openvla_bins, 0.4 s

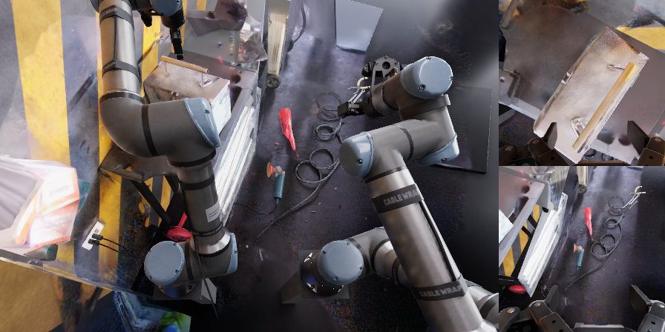R 315 -150 800, -2 3 100, 100 -1 2, 88. L -256 -420 998, -6 47 88, -20 -87 45, 88. Camera 1900, 1 -50 -87

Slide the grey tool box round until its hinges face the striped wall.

128 128 128 128 128 128 255 130 123 137 126 124 114 255
